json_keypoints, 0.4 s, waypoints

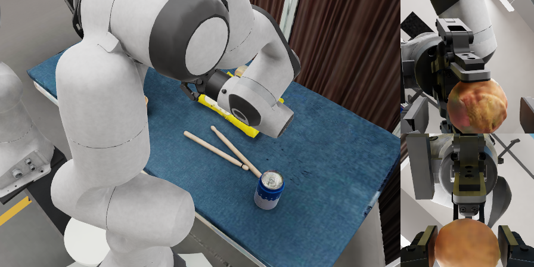R 402 -24 250, 2 100 -1, -71 1 -70, 45. L 402 -8 247, -23 -95 21, -67 32 67, 68. Camera -134 -541 889, 47 40 -78, 65 -76 0
{"right": {"points": [399.4, -143.7, 250.3, 424.8, -24.0, 272.6, 378.3, -23.5, 226.5]}, "left": {"points": [430.2, 105.6, 221.2, 373.0, 5.7, 276.7, 432.0, -22.2, 217.1]}}

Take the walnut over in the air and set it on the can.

{"right": {"points": [401.2, -155.5, 249.4, 412.2, -35.6, 257.5, 394.1, -35.5, 239.4]}, "left": {"points": [432.6, 118.3, 216.2, 375.5, 18.9, 272.8, 434.3, -9.5, 213.2]}}
